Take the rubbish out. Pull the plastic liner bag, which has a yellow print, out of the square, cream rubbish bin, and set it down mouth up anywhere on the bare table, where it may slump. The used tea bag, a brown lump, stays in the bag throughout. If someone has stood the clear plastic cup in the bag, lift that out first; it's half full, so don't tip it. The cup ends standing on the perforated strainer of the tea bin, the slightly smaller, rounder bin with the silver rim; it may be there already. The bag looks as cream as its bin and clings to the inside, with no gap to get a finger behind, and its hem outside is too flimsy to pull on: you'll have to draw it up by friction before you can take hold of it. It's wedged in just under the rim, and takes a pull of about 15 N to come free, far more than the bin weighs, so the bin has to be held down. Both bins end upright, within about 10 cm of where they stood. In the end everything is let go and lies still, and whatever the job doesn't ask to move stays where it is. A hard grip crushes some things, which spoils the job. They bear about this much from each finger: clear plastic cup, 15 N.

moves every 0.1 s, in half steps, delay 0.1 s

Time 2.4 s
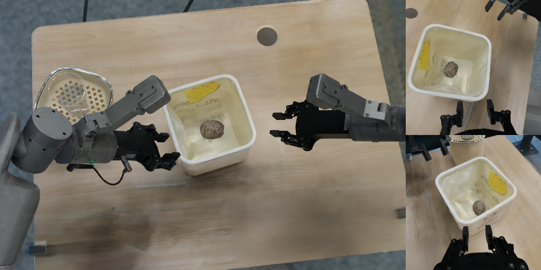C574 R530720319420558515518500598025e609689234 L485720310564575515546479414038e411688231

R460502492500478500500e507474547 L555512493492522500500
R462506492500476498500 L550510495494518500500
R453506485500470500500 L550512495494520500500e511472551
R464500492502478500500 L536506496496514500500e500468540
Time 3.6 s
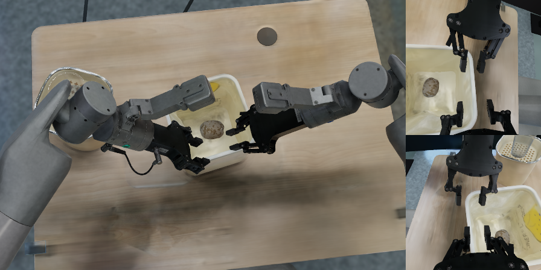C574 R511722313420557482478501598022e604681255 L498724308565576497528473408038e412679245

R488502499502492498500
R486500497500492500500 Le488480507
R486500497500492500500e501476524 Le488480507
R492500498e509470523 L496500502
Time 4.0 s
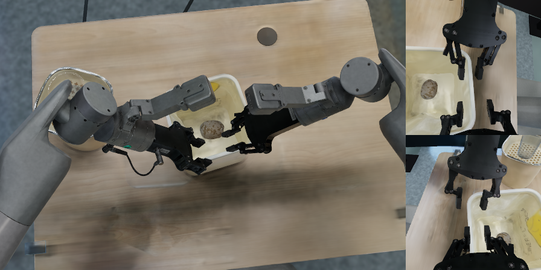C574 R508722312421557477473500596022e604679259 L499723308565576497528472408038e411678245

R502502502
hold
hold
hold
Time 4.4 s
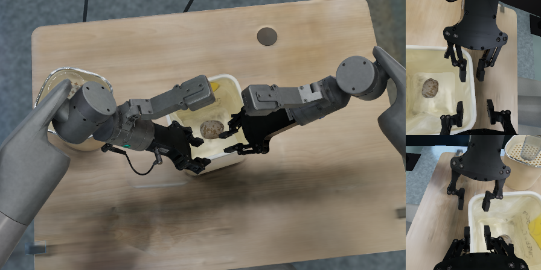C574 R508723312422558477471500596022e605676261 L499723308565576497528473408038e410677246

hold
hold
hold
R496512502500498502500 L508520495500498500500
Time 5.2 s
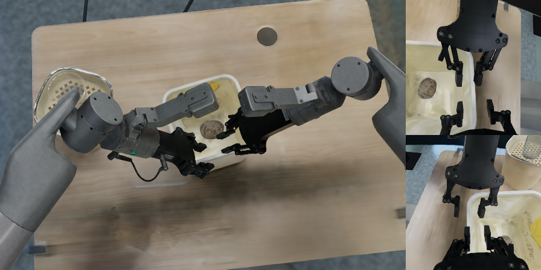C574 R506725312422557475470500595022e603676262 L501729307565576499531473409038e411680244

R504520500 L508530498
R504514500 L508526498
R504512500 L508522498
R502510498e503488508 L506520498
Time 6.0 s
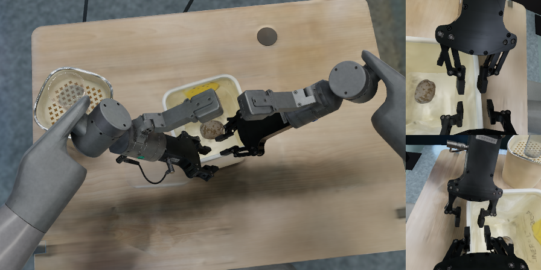C574 R506728312421557475469499595021e604672265 L503736307565576499531473409038e414682244

R514526497
R514526497e504488506
R514526497e504488506 L502502498498500500463
R514526497498500494500 L502502498498500500463
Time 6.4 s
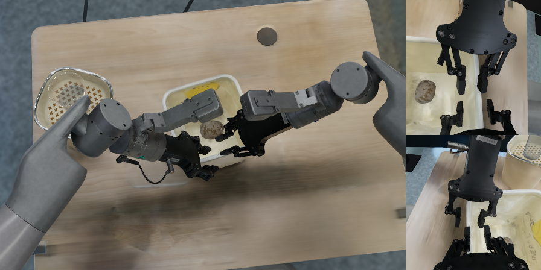C574 R506728312420555475469498595021e604671265 L503736307565576499531473409031e414683244

R514526497498500494500 L502500498500500500476
R514526495498500494500 L500500500500500500483
R514526495498500494500 L500500498500500500483
R512526495498500494500 L500500498500500500483
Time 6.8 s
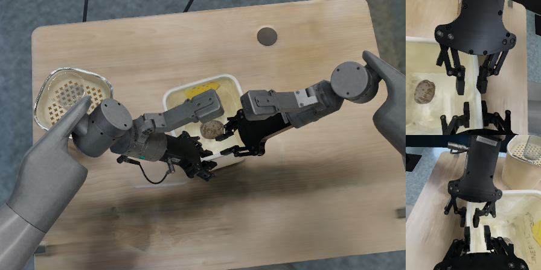C574 R506728312420555475469498595021e604671265 L503736307565576499531473409018e414683244

R512526495497500492500
R514526495497502492500
R514526495498502494500
R512526495498500494500
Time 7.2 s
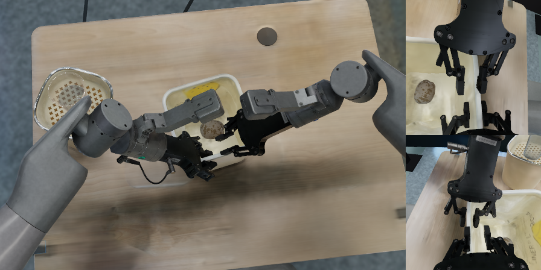C574 R506728312420555475469498595021e604671265 L503736307565576499531473409018e414683244

R512526495498500494500
R514526495498500494500
R514526495498502494500
R512526495498502494500
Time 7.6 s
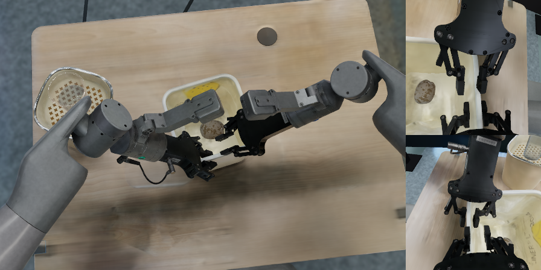C574 R506728312420555475469498595021e604671265 L503736307565576499531473409018e414683244

R514530495498502492500
R516532495498500492500
R516532495498500494500
R516532495498502494500
R516532495497502492500
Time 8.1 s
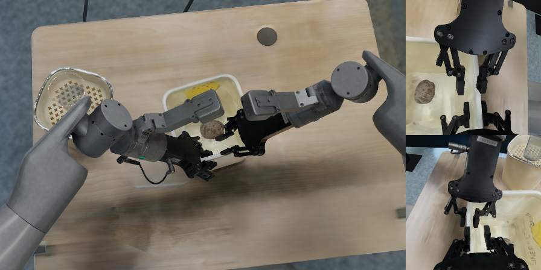C574 R506728312420555475468497595021e604671265 L503736307565576499531473409018e414683244

R516532495497502492500
R516532495497502492500
R516532495498502492500
R516532495498502492500
R516532495498502492500
R516532495497502492500 L502494500
R516532495497502492500 L502488500
R516532495498502492500 L504484500
R516532495498502492500 L506480502
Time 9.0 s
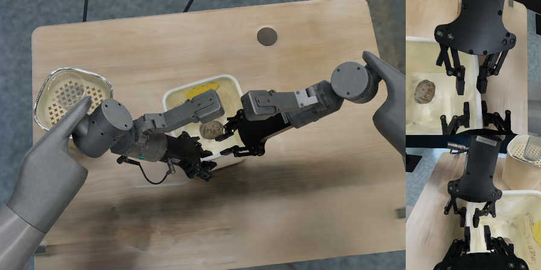C574 R506728312420554475469498595021e604671265 L503736307564577499531473409018e414683244

R518532495498502492500 L508478502
R518532495498502492500 L508476504
R518532495498502492500 L510472505
R518534495497502492500 L512470505
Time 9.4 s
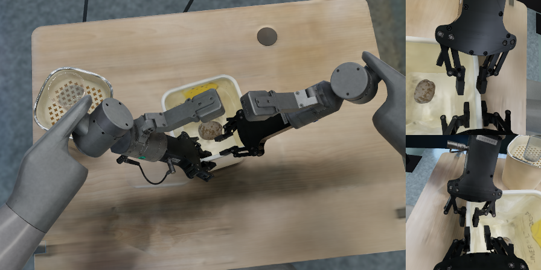C574 R506728312420554475469497595021e604671265 L502735307563577499532473409018e414682244

R520534495497502490500 L512470505
R520534497499502490500 L514468507502502494490
R518534497499500490500 L514468507502502494490
R518534495498500492500 L511470509502502494485
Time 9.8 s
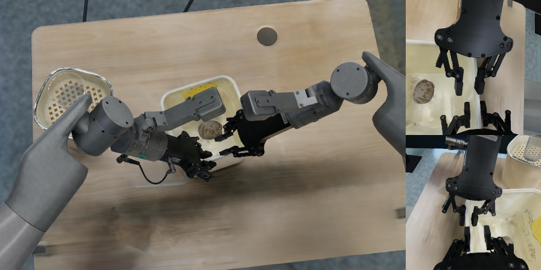C574 R506728312420554475469498595021e604671265 L503734306563577498532472410016e414682245

R518532495498502492500 L511474509504502496486
R518534495498502492500 L512476507504502496486
R518534495497502492500 L512476507504502496486
R518534495497502492500 L512476507504502494490
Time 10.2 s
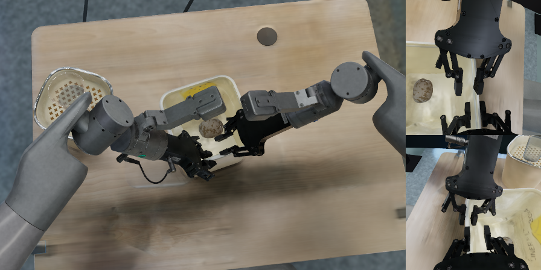C574 R506728312420554475469497595021e604671265 L503733306563577498532472410015e414682245

R518534495497502490500 L512476507504502494490
R518534495499502490500 L510478507
R518534495498500492500 L510482505
R516536493498500492500 L508488502
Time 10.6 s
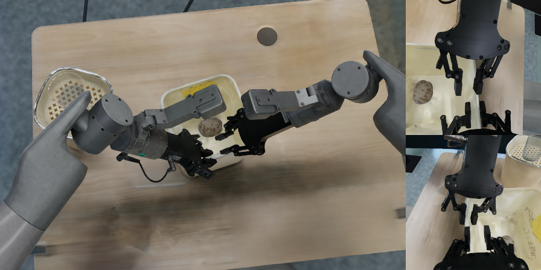C574 R506728312420554475469497595021e604671265 L503732307564577499532472409013e414681245

R516536493497500490500 L504498500500500500489
R517536491497502490500 L504498500500500500489
R516536493497502490500 L504498500500500500489
R517536491498500492500
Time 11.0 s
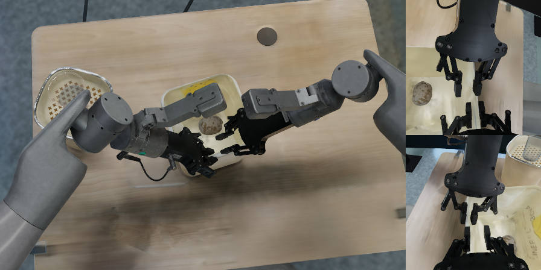C574 R506728312420554475469498595021e604671265 L504731307564576499531473409012e414681245

R515536491498500492500
R510526495497502492500 L496512498
R504516496497502492500 L492522496
R504516496498500492500 L492522496
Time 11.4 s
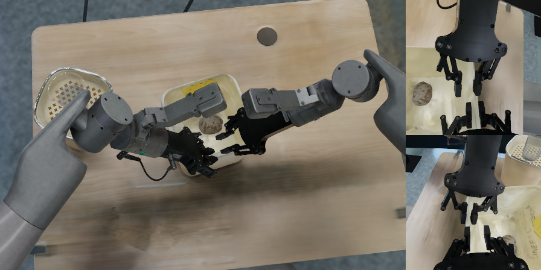C574 R506728313420555475469498595021e604671265 L504731308565576500531473409011e414681245

R502508496500498494500 L492520494
R500500496 L492520494
R498496498e503482508 L490520493
R498496498e505480508 L490518495
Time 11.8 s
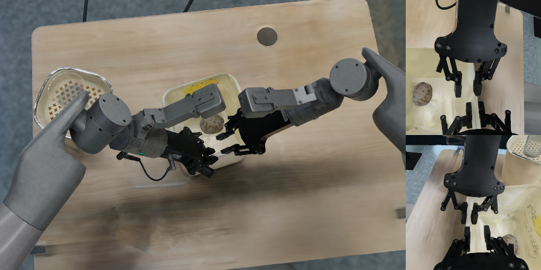C574 R507728312422557475469500595021e604670266 L504731308566575500530473408011e414682245

R500494500 L490516495
R500496494500500500479 L490512495
R503498490500500500479 L490510495
R502498494500502500489 L490510495
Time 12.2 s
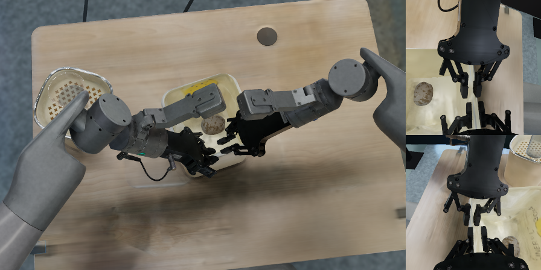C574 R506727311422557474468500595007e605667267 L504730308566575500530473408011e414682245

R504500500 L490512495
R504500500 L488510497
R504500502e506488502 L488510497
R504502504e504488504 L488512497
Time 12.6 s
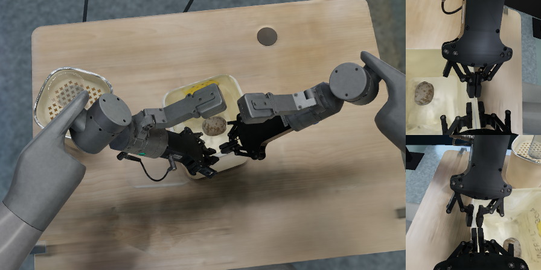C574 R506727309422557474469500595001e606667266 L504730307566575499530473408010e414681245

R506502504 L490512497
R506502504 L490512499
R504502504 L490512499e494492502
R504502504 L490514499
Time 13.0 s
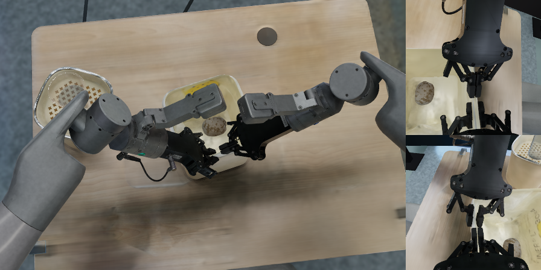C574 R506727309422557474469500595001e606666267 L504730307566575499530473409010e413681245

R504502504 L488514499
R504502504 L490512499
R504502504 L490512499
R504502504 L490512499498498502524
R504502504 L490510499498498502524
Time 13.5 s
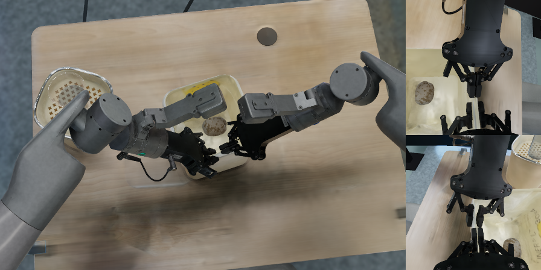C574 R507727309422557474469500595001e607666267 L504730307566575499530473408012e413680245

R502500504 L486494499498498504519
L488474499500500502505
R498496498 L476452497
R498494498 L462442494
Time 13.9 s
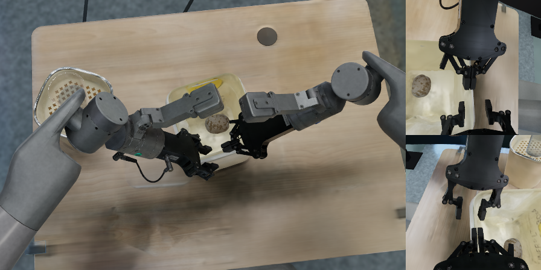C574 R507727310422558475470500595001e607666267 L502727305565576498530471409033e411679245

R498494498e502486506 L468456500
R498486498e506482506 L462462496
R500478498 L451458489
R500474500 L440452490
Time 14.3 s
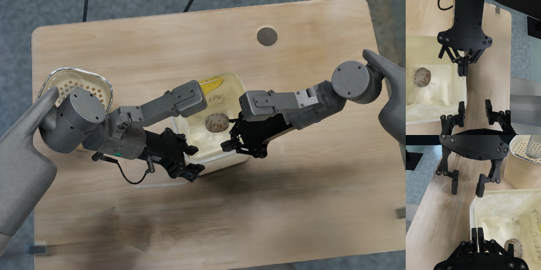C574 R507725310422557475470500595001e607663267 L495718303566575497529471409033e405674242

R498450498 L437450488
R498426500 L429450486e448444465
R498416502 L444462491e458448471
R498422502 L460478498
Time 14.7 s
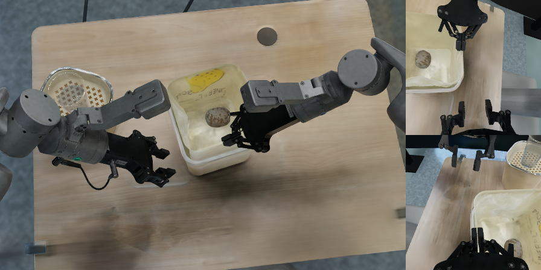C574 R507714311422558475470501595001e610660267 L483708299566575498530471409033e396666236

R498424500 L472482496
R498454498 L484488499
R498460500 L492490502
R500458498 L494490502e490478497
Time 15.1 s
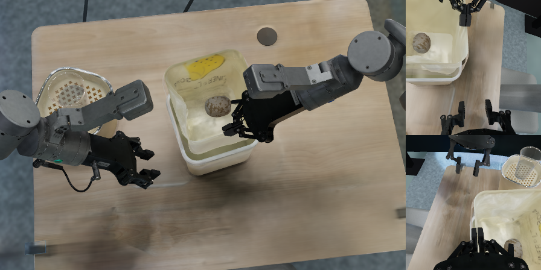C574 R507702311422558475470500595001e611655267 L478705298565576498530472409033e393662233

R498452500 L492490503e488474497
R498462498 L490496503
R498468498e504474504 L494496502
R500482498e504476504 L498498502
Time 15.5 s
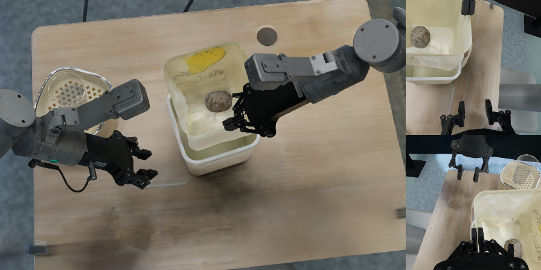C574 R507694311422557475470501595001e612652268 L477704298565576498530472409033e392659233

R502488498 L498496504
R500488496 L498496504e494484500
R498486498 L498496502e494480500
R498486496 L494498504
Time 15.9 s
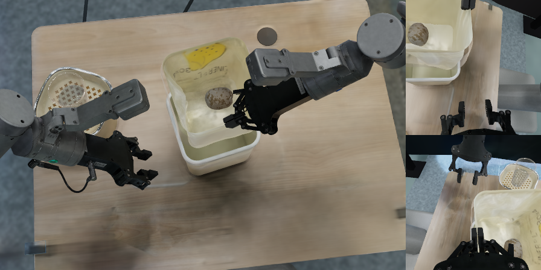C574 R507691312422558475470500595001e613649268 L477703298566575498530471409033e391657233

R498484496 L498498504
R498484496 L498498504
R500486498e502480502 L498498504
R500492498e502482502
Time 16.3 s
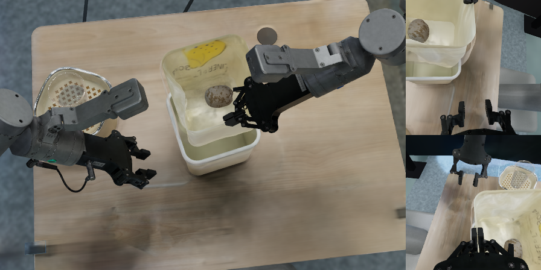C574 R507689311422557475470500595001e613648268 L476703298565576498530472409033e391656233

hold
hold
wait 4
R528498500
R558496500
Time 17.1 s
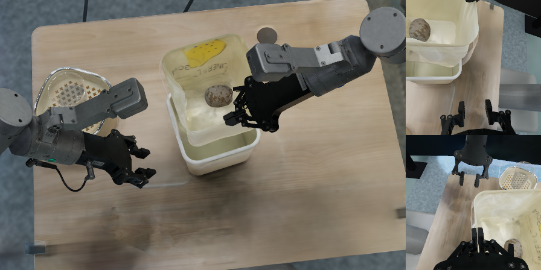C574 R508688311422557475469500595001e614646268 L476703298565576499530472409033e391656233

R572496502
R572496502
R572496504
R572498504
